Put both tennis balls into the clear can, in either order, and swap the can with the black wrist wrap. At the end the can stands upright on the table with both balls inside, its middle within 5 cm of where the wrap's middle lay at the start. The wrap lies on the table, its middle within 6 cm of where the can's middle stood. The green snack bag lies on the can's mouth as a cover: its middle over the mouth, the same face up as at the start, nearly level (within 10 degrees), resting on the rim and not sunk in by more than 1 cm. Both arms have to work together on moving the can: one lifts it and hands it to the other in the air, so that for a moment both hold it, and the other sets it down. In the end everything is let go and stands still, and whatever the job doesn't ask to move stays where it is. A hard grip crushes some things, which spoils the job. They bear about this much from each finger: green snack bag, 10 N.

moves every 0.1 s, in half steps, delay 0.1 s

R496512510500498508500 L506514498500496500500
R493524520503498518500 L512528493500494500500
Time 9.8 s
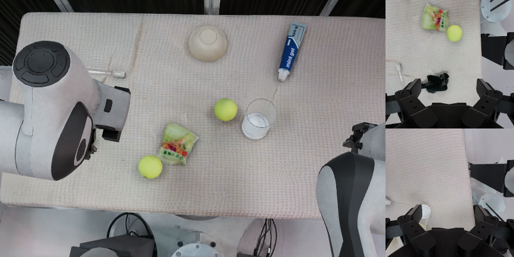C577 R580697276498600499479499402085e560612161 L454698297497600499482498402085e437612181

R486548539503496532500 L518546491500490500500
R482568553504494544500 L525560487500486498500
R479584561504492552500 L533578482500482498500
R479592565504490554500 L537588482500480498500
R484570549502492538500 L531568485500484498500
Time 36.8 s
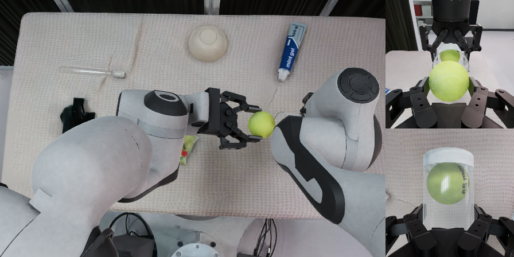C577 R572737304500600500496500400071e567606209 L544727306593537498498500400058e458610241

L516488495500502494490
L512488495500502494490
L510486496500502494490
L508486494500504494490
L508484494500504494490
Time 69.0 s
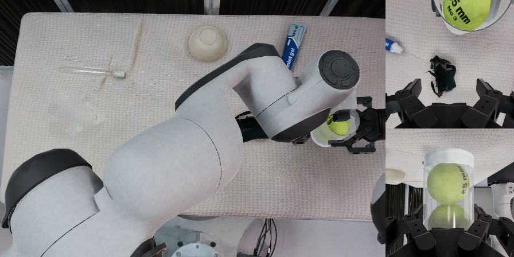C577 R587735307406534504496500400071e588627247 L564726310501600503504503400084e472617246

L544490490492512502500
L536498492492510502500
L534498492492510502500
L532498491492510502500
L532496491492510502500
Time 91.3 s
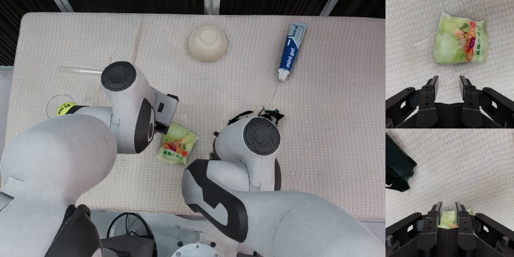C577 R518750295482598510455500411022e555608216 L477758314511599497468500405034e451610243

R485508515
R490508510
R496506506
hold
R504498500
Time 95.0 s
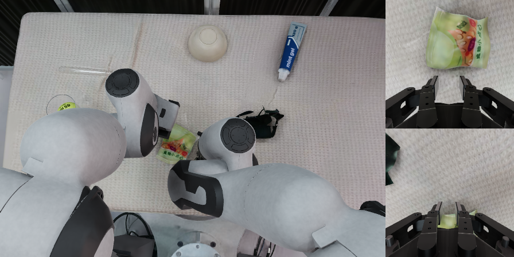C577 R509765297482598510455501411022e549615233 L477767312511599494470498405034e454613249

R491534514 L501528512504506500500
R491528514 L501524512504506500500
R491524514 L503520512504506500500
R491518514 L503518512506504500500
R493518512 L503516512506504500500
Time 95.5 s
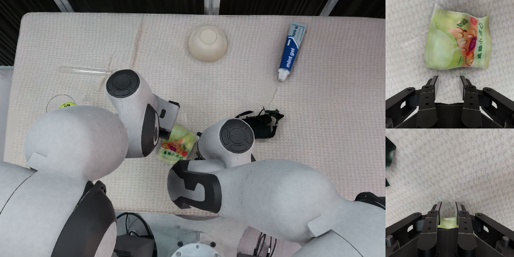C577 R509767298482598510455500411022e549617235 L477768312511599495469498405034e455614251

R493516512 L500516510
R494516510 L500512506
R496512508 L500506504
R498508504
hold
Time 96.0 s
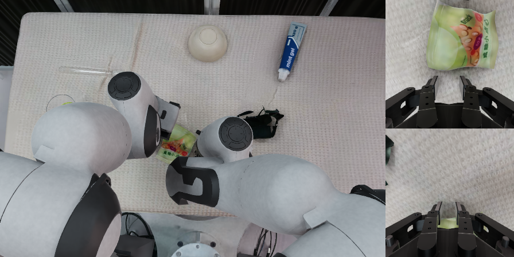C577 R508769299482598509454500411022e548618237 L477770313511599496468500405034e456615253

L500496500
R500496498 L500496498
R500496498 L500496498
R500496498 L500496498
R502496498 L500496498
R502496498 L500496498
R502496498 L500496498
R502496498 L500496498
R502496498 L500496498
R502496498 L500496498
R502496498
R502496498
R502496498 L498500496
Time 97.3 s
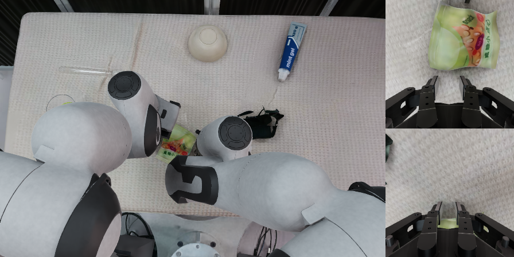C577 R508769300481598509454500411022e548618238 L478770314511599497468500405034e456615253

R502496498 L498500496
R502498496 L498500496
R502500496
R502500496
hold
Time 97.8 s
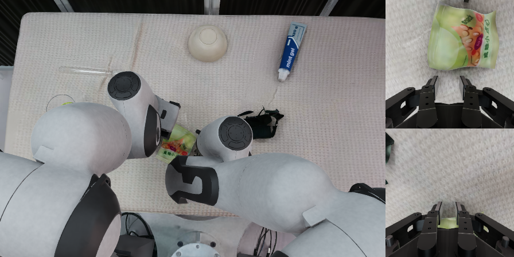C577 R508769299481598510454500411022e548618238 L477770313511599497468500405034e456615253

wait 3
R496502502 L504502498
R492504502 L508504496
R488506505 L510504494
R486506507 L514506493
R484506507 L514504493
R484506509 L514504495
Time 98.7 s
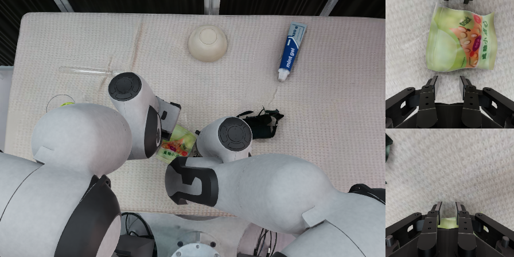C577 R508769299481598509455500411022e548618237 L478770313511599496467500405034e456615253

R486506511 L512504497
R487506513 L512504497
R487508513 L512504497
R487508513 L514504497
R487508513 L514504497
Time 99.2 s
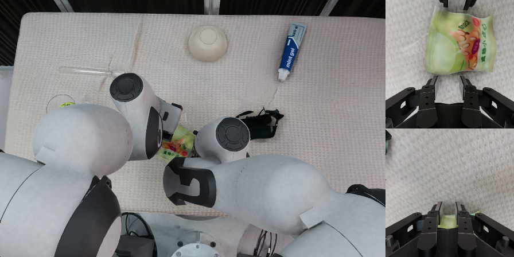C577 R506769299481598510455501410022e547618237 L479770312511599496467500406034e456615252

R487510513 L514504497
R488510511 L514504497
R490510510 L512504497
R490510510 L512504497
R490510508 L512504497
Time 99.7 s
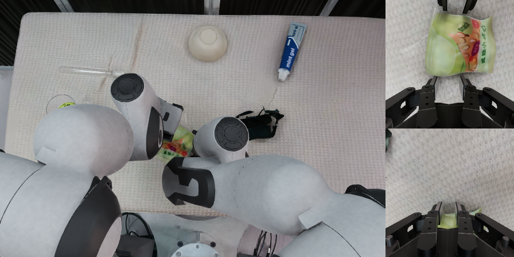C577 R506768300481598510455501411022e547618237 L479770312511599496467500406034e456615252

R490510508 L512504497
R490510508 L512504497
R490508506 L510504498
R490506504 L508504498
R490504502 L508504496
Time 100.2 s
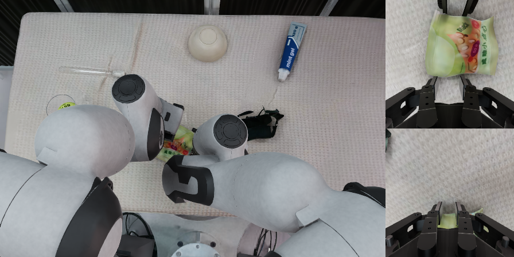C577 R506770300482598509453500411022e546619238 L480770312511599497469501405034e456615252

R490502502 L506504496
R490500502 L506504496
R488500503 L504504496
R488498503 L504504496
R490484502 L504490498
R490470502 L502478498
R486456503 L498462498
R482440503 L494450498
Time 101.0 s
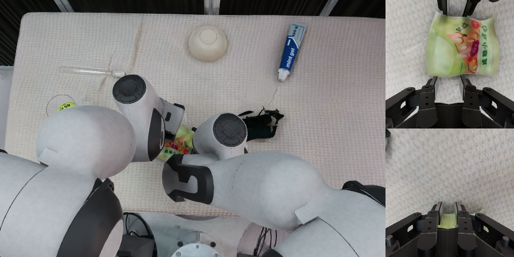C577 R506769301482598508453499412022e546618237 L480769313511599498469501405034e455614250

R474430503 L486440497
R466424504 L478434497
R458422504 L470434497
R452424504 L462436498
R448428504 L458438498
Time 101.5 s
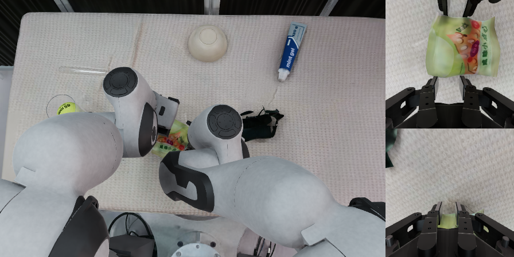C577 R501759303483598508453499412022e547615231 L475759315511599498469502405034e451610243

R444430505 L456440500
R444430507 L454442500
R442432507 L452442500
R442432507 L452442500
R442432507 L452442500
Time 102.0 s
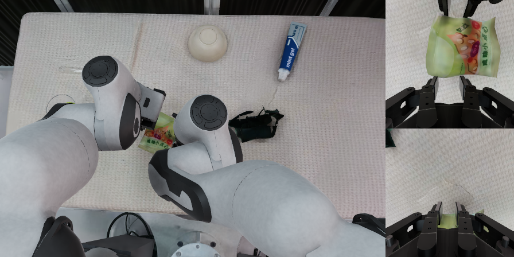C577 R494752305483598508453499412022e547613227 L468751316511599498470502405034e447608236

R442432509 L452442500496504502500
R442432509 L452442500496504502500
R442432509 L450442502496506502500
R442432511 L450442502496506502500
R440432511 L450444502496506500500
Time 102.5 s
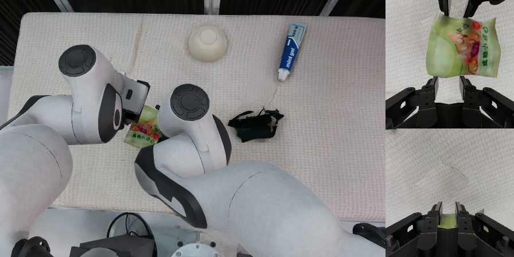C577 R486743307483598508454499411022e546612225 L460742318511599498471502404034e443606229

R440434511 L448444502496508500500
R438436511 L446448502496508502500
R436438511 L442450505496508502500
R433444513 L440454505494508502500
R431446513 L436458505494508502500
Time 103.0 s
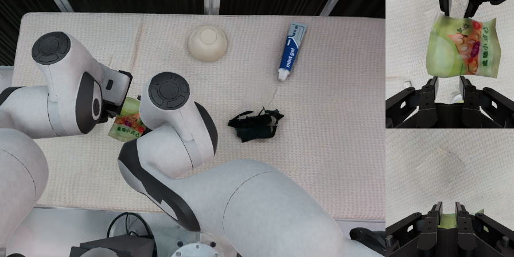C577 R476733309483598508453499412022e545612224 L451733321512599499472502404034e439605224

R427454515 L432462505494508502500
R423460518 L430468505496508502500
R421468518 L428472505496508502500
R419474520 L424476503494508504500
R417480520 L424480503494508504500
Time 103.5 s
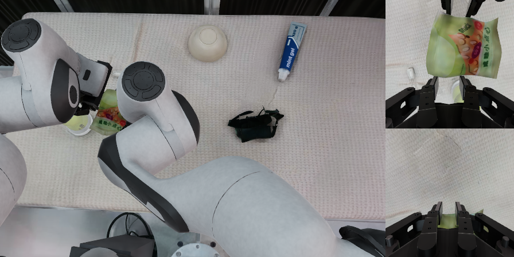C577 R466728312483598509453500412022e543613225 L440728324512599499471503404034e438605223

R415484522 L422484506494508504500
R415488522 L422490506494508502500
R415492522 L420494506492508502500
R415496524 L420498508492506502500
R415498524 L420500508492506502500
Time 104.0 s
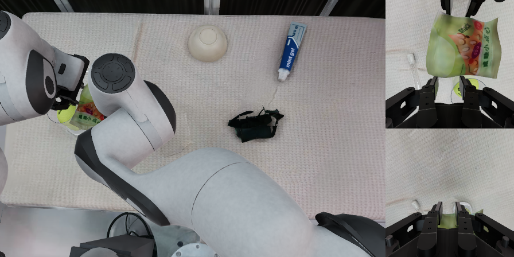C577 R455726314483598509453500411022e538616228 L430727326512599500471503404034e437605224

R415498524 L420502510492508502500
R419498524 L424502507492508502500
R433498519 L440500503492508502500
R441496517 L446500500492506502500
R447496514 L452500498492506500500
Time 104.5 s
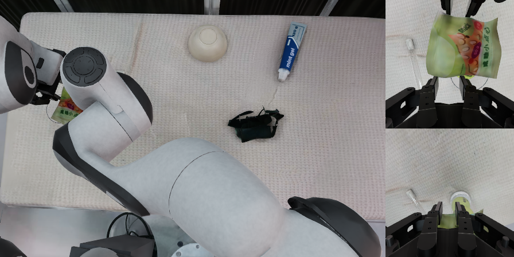C577 R445727317484598509453500412022e532621233 L419727329511599500471503404034e436606228

R449494514 L456500498492506500500
R453494512 L458500496492506500500
R460494510 L466500494492506500500
R462494508 L468500493492506498500
R462492508 L468500491492506498500
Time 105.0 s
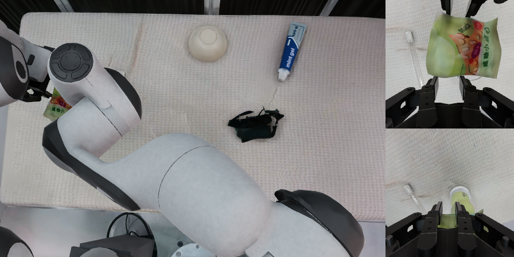C577 R440727318484598509453500412022e530624235 L415727330510599500471503404034e436606230

R460492508 L466500492492506498500
R460492508 L468500491492506498500
R466492508 L472500491492506498500
R472492505 L477500489492506498500
R478492505 L483500489492506498500
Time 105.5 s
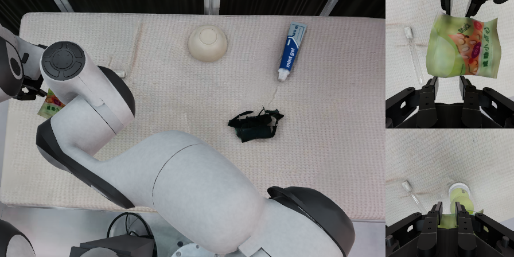C577 R438727319484598509453500412022e528625236 L412727331510600499471502404034e435606231

R480492503 L485500487492506498500
R480492503 L485500487494506498500
R480490503 L485500487494506498500
R480490503 L485500487494506498500
R480490505 L485500489494504498500
R482490505 L490500490496504498500
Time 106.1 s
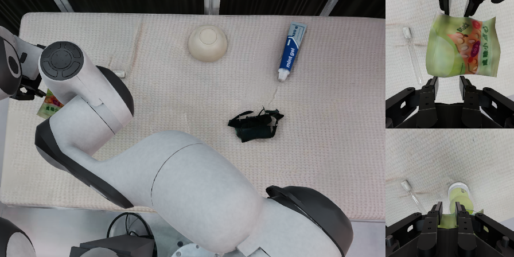C577 R437727319484598509454500411022e528625236 L411726330511599498469501405034e435606232

R486492507 L494502494
R488492507 L498502494
R490494508 L500504496
R492494508 L500504496
R492494506 L500504496
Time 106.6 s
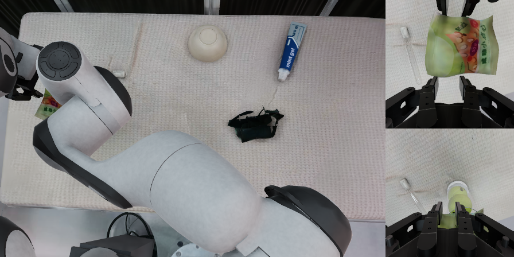C577 R436727319483598509454500411022e528626236 L410727330511599497468500405034e435607232

R492502506 L502512496
R492510506 L502520496
R492508506 L502520496
R492512508 L502522496
R492512508 L502522498
R490508510504500506500 L502518500
R490508510504500506500 L502518502
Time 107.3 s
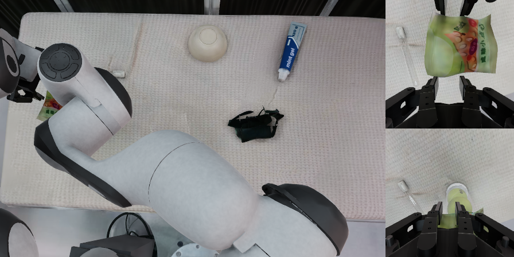C577 R436730318484598508454500411022e527627237 L410729329511599495467498405034e435607234

R490508510504500506500 L502520502
R490510510504500506500 L502520502
R492512510504500506500 L502522502
R492508510504500506500 L502518502
R492504508504500506500 L502514502
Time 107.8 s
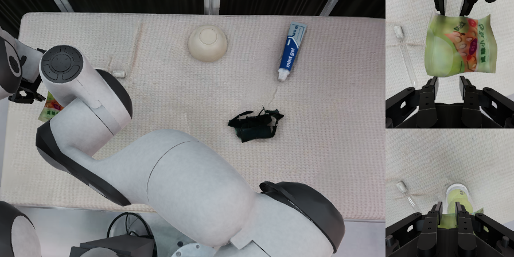C577 R436732318484598508454499411022e526627237 L410732329511599494467498406034e435607236

R492500508504500506500 L502510500
R492498508504500506500 L502508500
R492498508504500506500 L502508500
R492498508504500506500 L504508500
R492498508504500506500 L504510500
R492498508504500506500 L504508500
R498500504504500506500 L498508504
R504500500504500506500 L492508508
R512500495504500506500 L485508513
R520502491504500506500 L477508517
R535486484 L465494522
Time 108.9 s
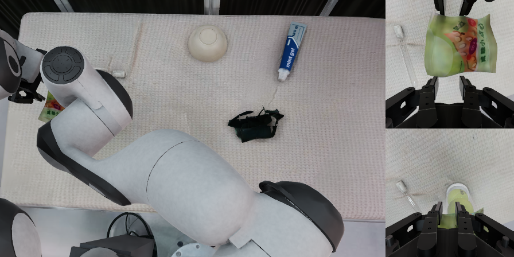C577 R436732319483598509454500411022e527627237 L409732330511599495467499406034e435608237

R549472476 L455480526
R557442469500500502540 L451450528502496502540
R559418467500500502540 L449426528502496502540
R554416465498498500540 L455424526504496502540
R552426462496498500540 L459430520504498504539
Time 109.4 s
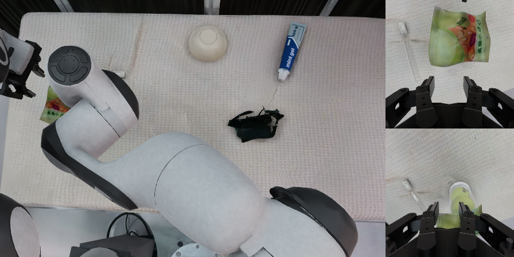C577 R439724319481598511453501412042e530624235 L405725333513599494468499405054e435608237

R544454462496498498540 L466452510504498504531
R538478466496498498534 L472472503504498506522
R535496468494498498525 L474486499502498506513
R531504471494498498517 L476492499502498506505
R531504473494498498508 L474492499502498506500
